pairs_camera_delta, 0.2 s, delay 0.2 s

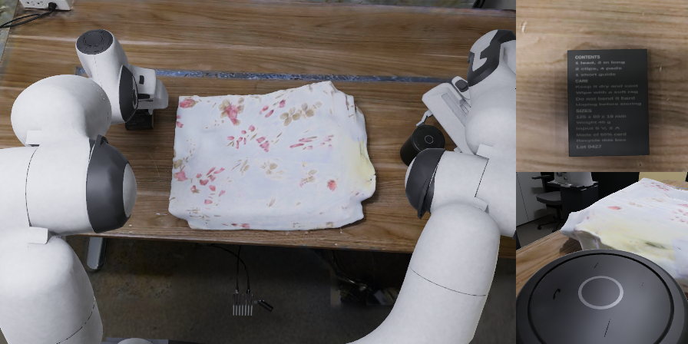R 426 -79 1137, -73 57 38, -49 -82 29, 76. L -315 -151 1150, -2 35 94, 100 -3 3, 76. Camera 1115, 1 -35 -93

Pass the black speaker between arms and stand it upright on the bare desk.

R: position x=+5 y=+0 z=+5 rotation rx=-0.3 ry=+0.9 rz=-1.5 grip=-4 | L: position x=+1 y=-4 z=+14 rotation rx=-0.1 ry=+0.1 rz=-1.7 grip=+2
